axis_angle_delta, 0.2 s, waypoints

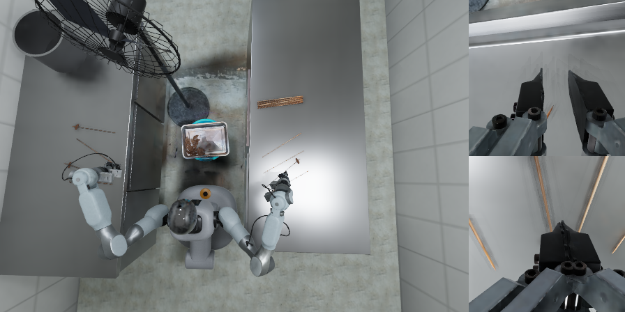R 295 -560 849, 52 -29 -80, 79 53 32, 0. L 296 456 839, 25 3 -97, -96 17 -24, 18. Camera 238 -254 2109, 11 1 -99, 3 -100 0

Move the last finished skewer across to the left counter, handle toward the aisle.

right position: 0.8 -0.9 -1.1; rotation: 0.02 -0.02 1.00 1.0; gripper: 1.8
left position: 0.0 0.0 0.0; rotation: -0.63 0.48 0.61 0.1; gripper: 1.8
